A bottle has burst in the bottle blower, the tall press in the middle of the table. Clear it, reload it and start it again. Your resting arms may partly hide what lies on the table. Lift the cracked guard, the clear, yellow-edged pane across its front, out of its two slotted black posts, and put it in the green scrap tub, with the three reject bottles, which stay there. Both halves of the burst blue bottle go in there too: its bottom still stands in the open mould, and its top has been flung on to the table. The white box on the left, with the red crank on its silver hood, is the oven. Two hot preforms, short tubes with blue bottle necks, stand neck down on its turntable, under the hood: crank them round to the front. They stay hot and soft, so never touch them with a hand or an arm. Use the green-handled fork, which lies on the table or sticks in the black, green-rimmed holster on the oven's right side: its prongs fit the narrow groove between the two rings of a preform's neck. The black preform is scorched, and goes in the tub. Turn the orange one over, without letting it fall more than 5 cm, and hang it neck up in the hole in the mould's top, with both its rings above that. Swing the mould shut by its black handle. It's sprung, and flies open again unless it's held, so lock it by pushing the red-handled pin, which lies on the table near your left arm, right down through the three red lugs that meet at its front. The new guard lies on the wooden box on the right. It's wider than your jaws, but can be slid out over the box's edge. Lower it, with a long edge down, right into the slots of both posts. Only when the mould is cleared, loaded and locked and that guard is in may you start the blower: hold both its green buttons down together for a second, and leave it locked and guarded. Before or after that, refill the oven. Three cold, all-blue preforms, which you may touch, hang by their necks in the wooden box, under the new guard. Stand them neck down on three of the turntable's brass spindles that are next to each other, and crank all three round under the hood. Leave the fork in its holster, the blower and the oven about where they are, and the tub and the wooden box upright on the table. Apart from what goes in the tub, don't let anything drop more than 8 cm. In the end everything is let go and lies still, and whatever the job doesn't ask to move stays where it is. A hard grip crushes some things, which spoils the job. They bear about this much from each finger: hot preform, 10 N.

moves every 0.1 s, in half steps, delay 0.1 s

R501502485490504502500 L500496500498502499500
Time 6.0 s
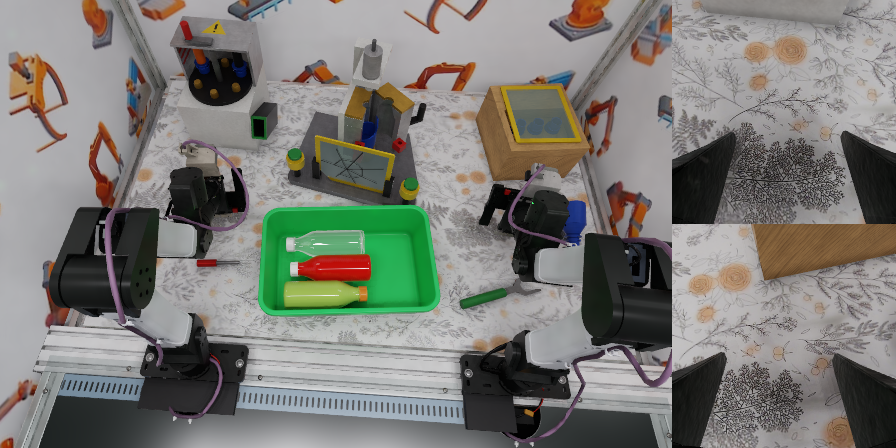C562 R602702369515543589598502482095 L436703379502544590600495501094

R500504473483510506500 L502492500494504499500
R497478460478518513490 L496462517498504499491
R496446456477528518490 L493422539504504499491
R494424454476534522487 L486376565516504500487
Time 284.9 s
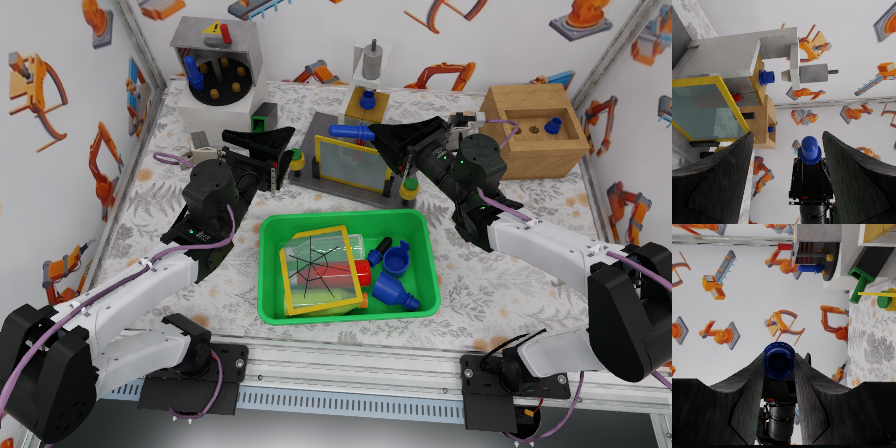C562 R520641372438500578499600500025 L483645368530503595509400500062

L562474473504498481505
L557480479503498485500
L544474486503496487500
L530462489505494487500
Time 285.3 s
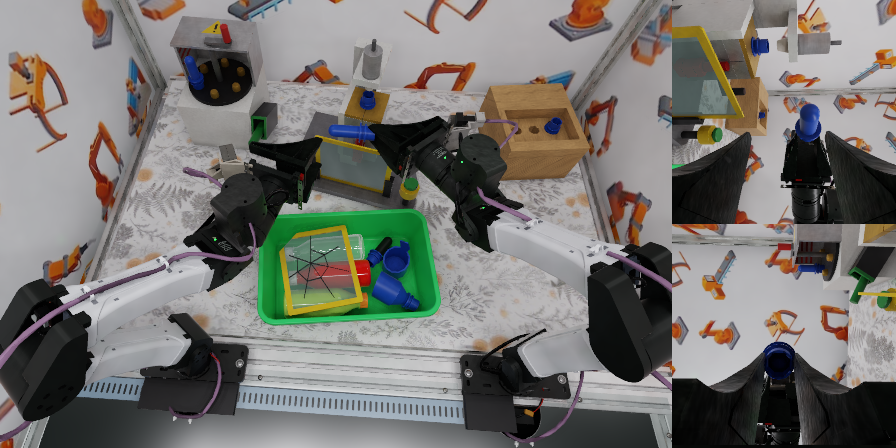C562 R520641372438500578499600500025 L494647363533504594505400502066

L527454492507496486500
L523448495509496486500
L521444495509498486500
L521444495509498486500
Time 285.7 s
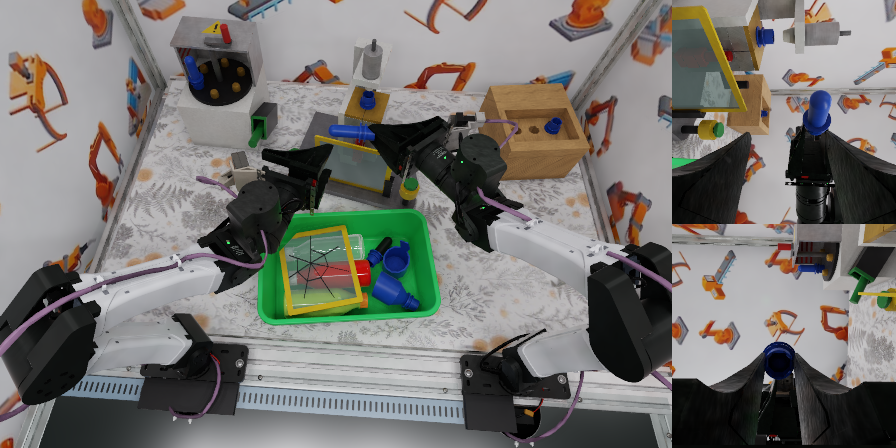C562 R520641372438500578499600500025 L499649362531505595505400503066

L521446495509500486500
L521448495507500488500
L521448493507500488500
L519448494507502488500
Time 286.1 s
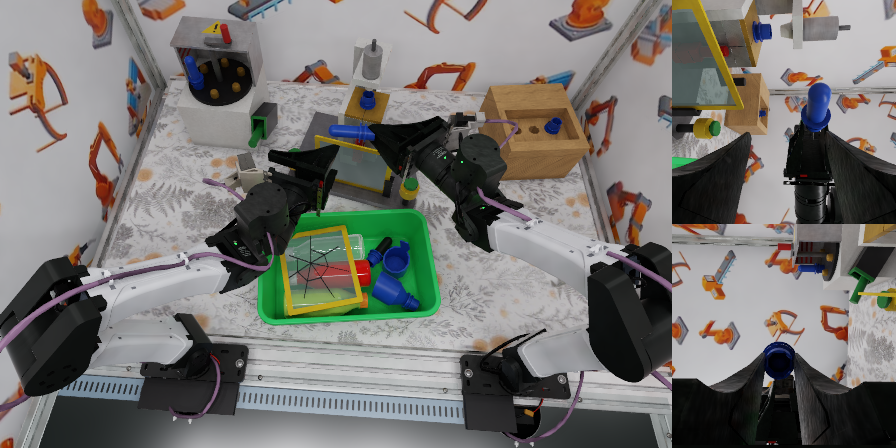C562 R520641372438500578499600500025 L501649361531504595505400502066

L513450495507502488500
L508452498507500488500
L508452498507500488500
L508452498506502488500
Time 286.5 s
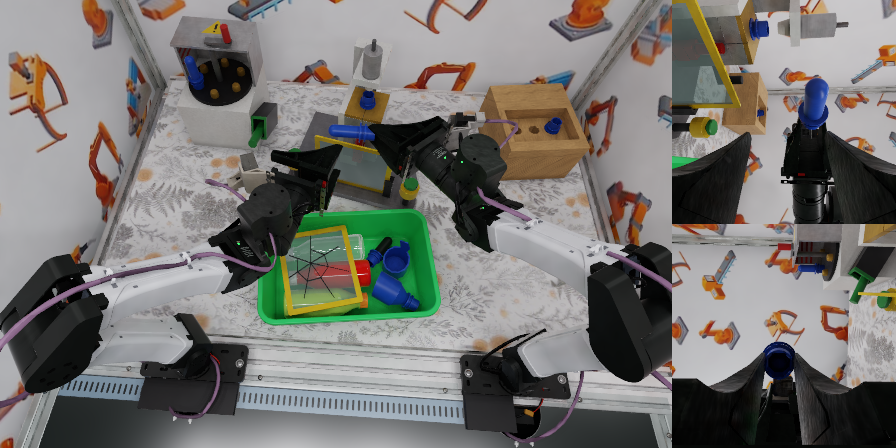C562 R520641372438500578499600500025 L502648361530503595504400502066

L509452496506502488500
L507460496506502490500
L503478495503502493500
L499490496
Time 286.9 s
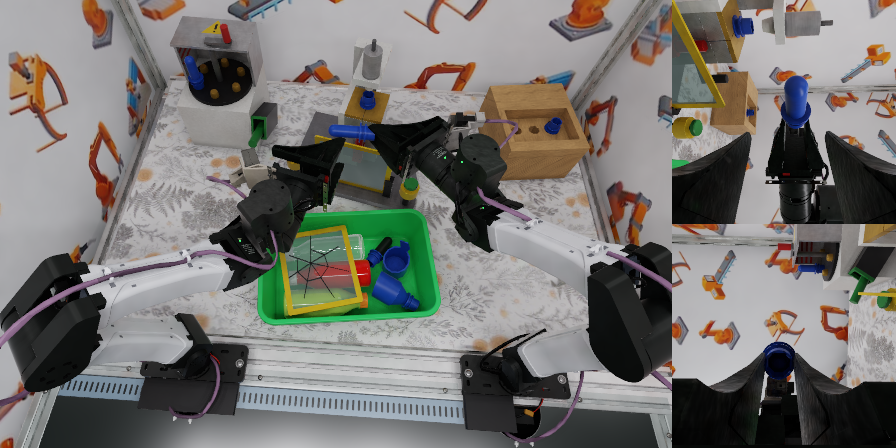C562 R520641372438500578499600500025 L504643361531500595501400500066

L497490497
L497490497
L498492499
L500496498
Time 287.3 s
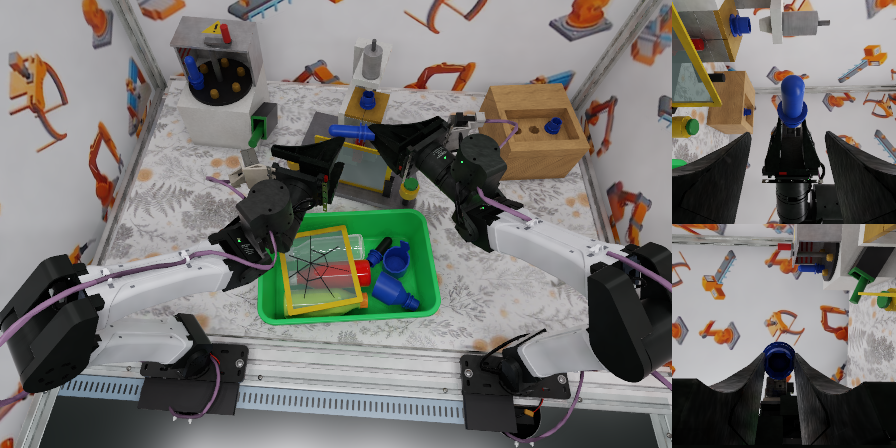C562 R520641372438500578499600500025 L503643361531499595499400499066

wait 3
L507500503500504500500
L514498507502508500500
L519496522502510500500
L526500533502512501500
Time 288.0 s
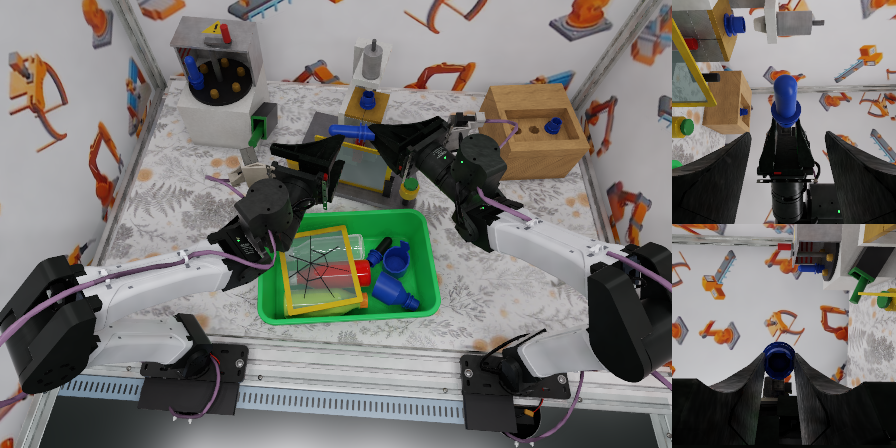C562 R520641372438500578499600500025 L504640361532498595498400498066

L524506531500512502500
L518512533500510502493
L515510529500508502493
L513508532500506502495
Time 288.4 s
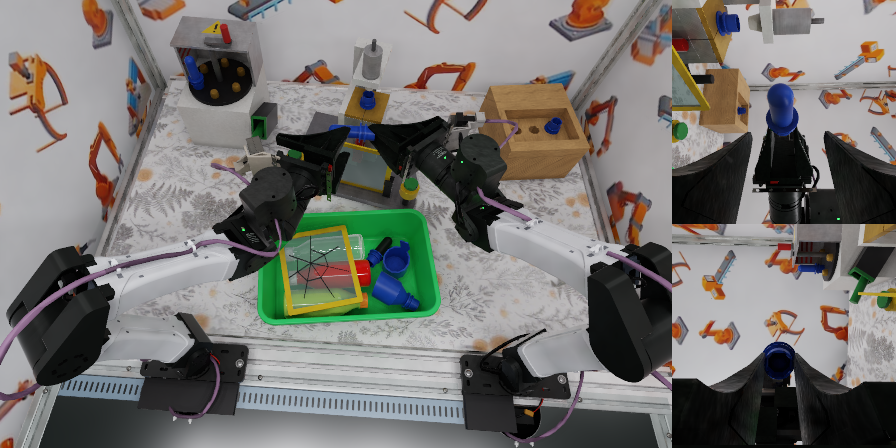C562 R520641372438500578499600500025 L506640365534498594498400499062

L513508530
L510510526
L509512521
L509512521
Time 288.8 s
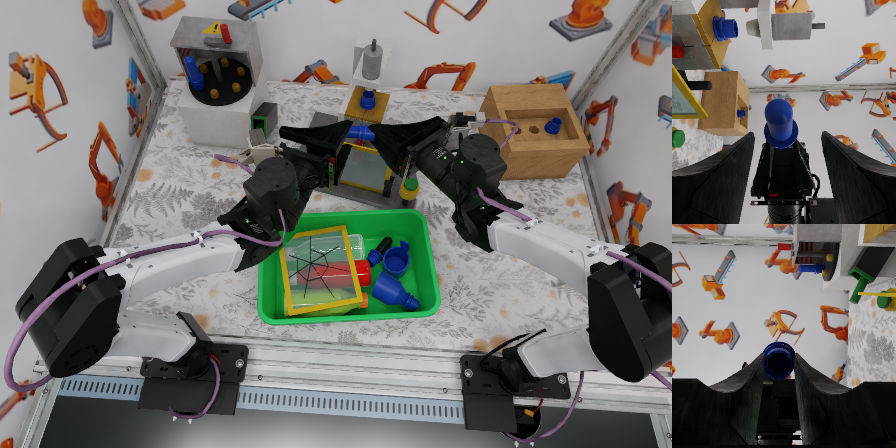C562 R520641372438500578499600500025 L507640368535498594499400499060

L507510523500502502500
L506508527
L505510521
L504512518
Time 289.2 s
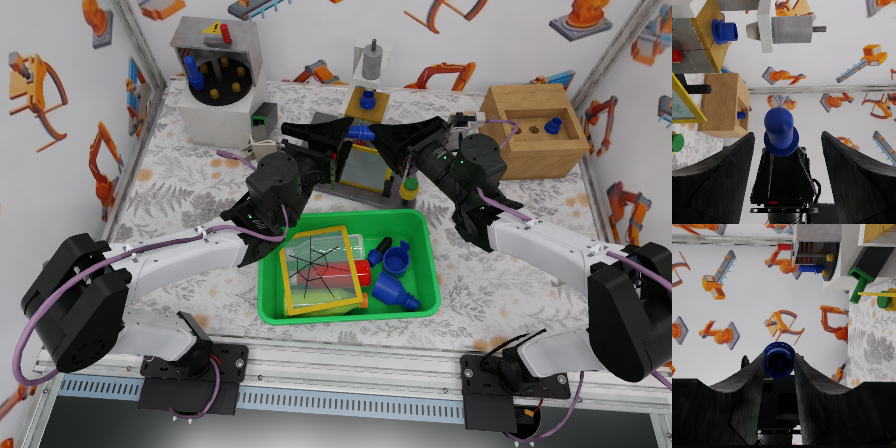C562 R520641372438500578499600500025 L507640370534498594499400499060

L505512511
L505512511
L505512511
L505512511
L504510509
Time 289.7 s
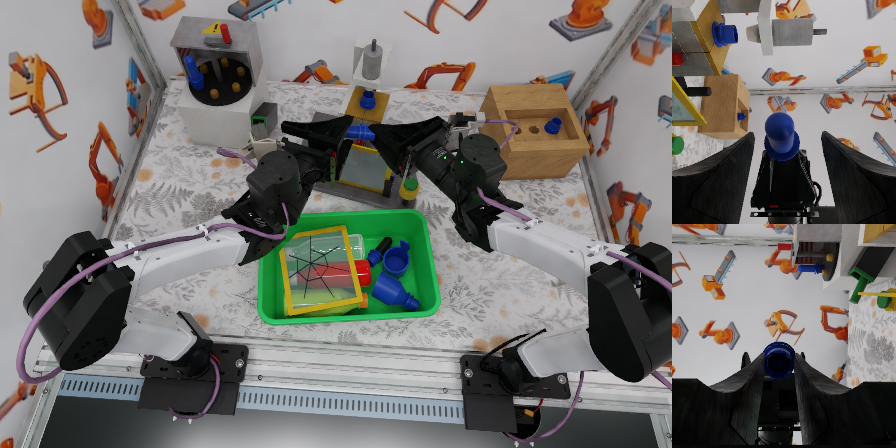C562 R520641372438500578499600500025 L507641371534499594499400499060

L503504503
hold
hold
hold
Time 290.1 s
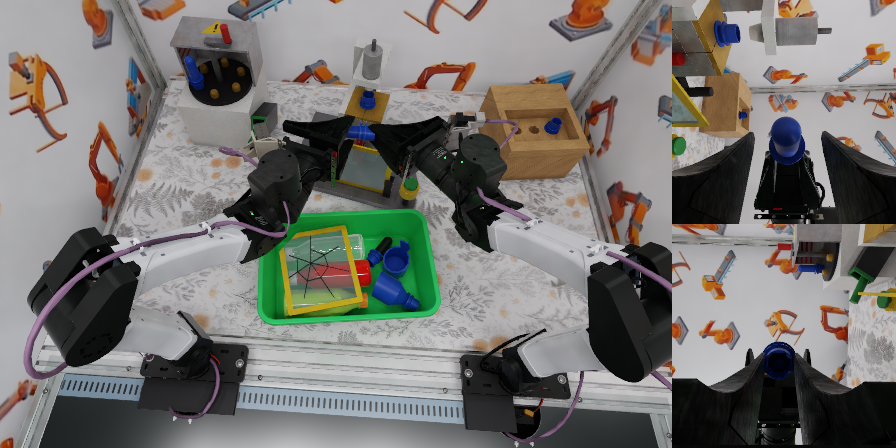C562 R520641372438500578499600500025 L508641372536498593499400499060

hold
L500504500
L500504500
L500504500
L500504500
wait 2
L500502500498500500460
L498502500498500500460
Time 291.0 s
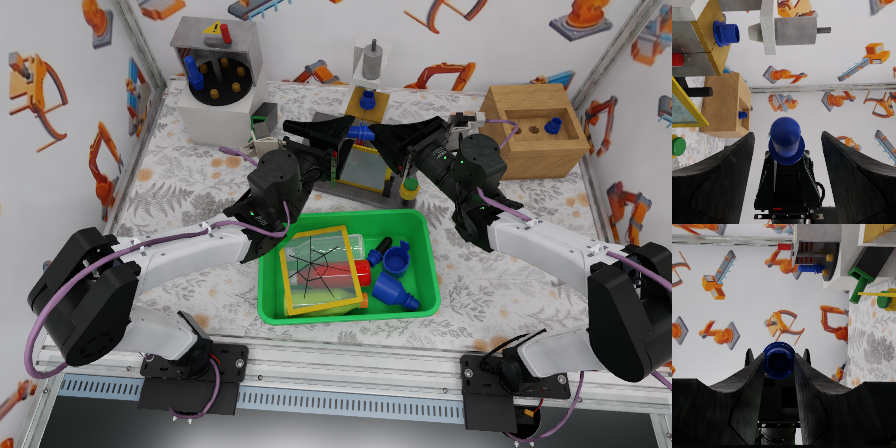C562 R520641372438500578499600500025 L508641372536498593499400498052

L498502500498500500466
L500502500498500500488
L500502500498500500489
L498502500498500500489
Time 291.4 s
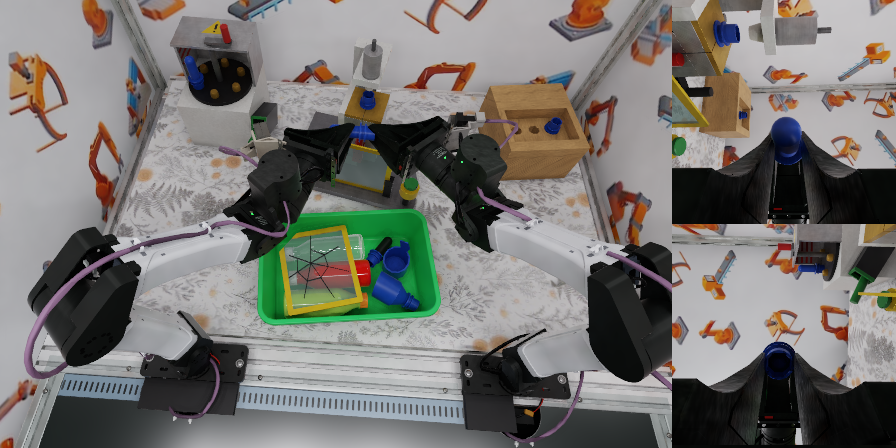C562 R520641372438500578499600500025 L508641372536498593499400499022

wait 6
R500500500498500500504
L500500500
R498498499498498500514
R497498495500496500511
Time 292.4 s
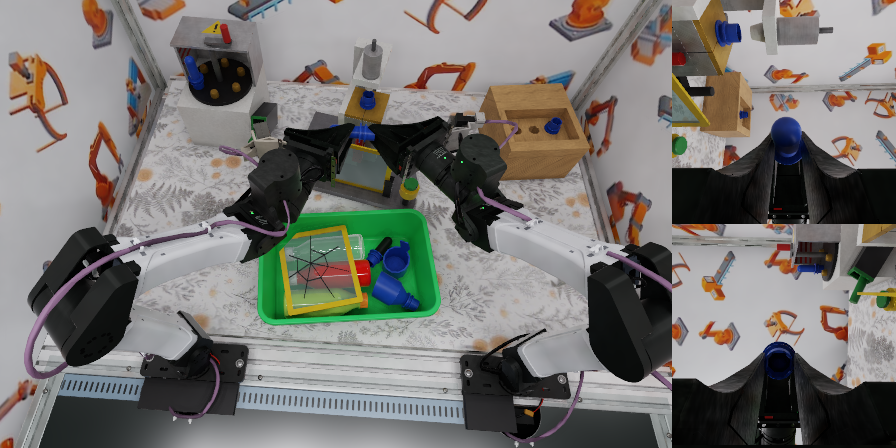C562 R520641372438500578499600499026 L508642372536499593499400500022

R508504473498494499512 L505498495502502500490
R522512454495492497500 L508494490501506498490
R547522446491488488500 L483494490502508500490
R564520446490484482500 L458498489500510500490
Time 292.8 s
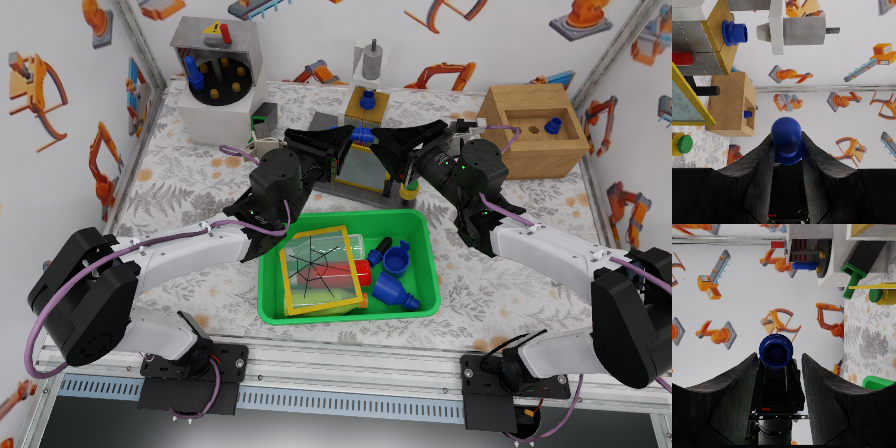C562 R521644369437503578501600497039 L508643372536502593501400501022

R550512468494486485500 L458496489502510500490
R550526484491486478500 L461506491502508508490
R551542498489484472500 L470520495502510516490
R563542508488486468500 L467532501499508523490
